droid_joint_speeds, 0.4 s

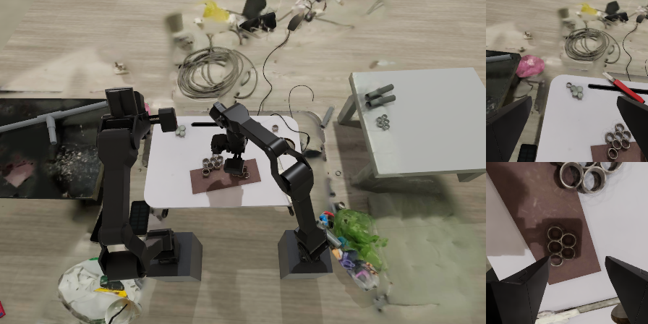R joints 36 119 100 -74 1 -44, 313 -3 74, -3 -4 -100, 99 -17 -2, 56. L joints 4 68 80 -52 -1 -2, 333 258 299, 76 7 -65, 10 -99 1, 86. Camera -148 -15 943, 46 0 -89, -2 -100 -1

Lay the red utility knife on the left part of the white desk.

[0.00, 0.00, 0.00, 0.00, 0.00, 0.00, 0.35, 0.48, 0.12, 0.81, -0.68, 0.01, 0.01, 0.00]
